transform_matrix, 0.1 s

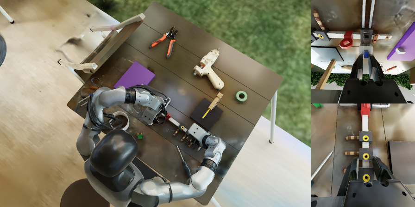R 322 -133 17, 0 65 -76, 100 0 0, 30. L 335 50 84, 31 2 -95, -3 100 1, 10. Camera 51 -151 1237, 23 19 -96, 61 -79 -1
right matrix: -0.004 1.000 0.001 0.322 0.762 0.003 0.647 -0.133 0.647 0.004 -0.762 0.017; gripper: 0.030
left matrix: -0.951 -0.030 0.309 0.335 -0.026 1.000 0.015 0.050 -0.309 0.006 -0.951 0.084; gripper: 0.010

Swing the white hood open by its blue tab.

right matrix: -0.019 1.000 -0.025 0.318 0.766 0.030 0.642 -0.132 0.642 -0.007 -0.766 0.016; gripper: 0.000
left matrix: -0.938 -0.040 0.345 0.356 -0.033 0.999 0.026 0.054 -0.346 0.013 -0.938 0.080; gripper: 0.008
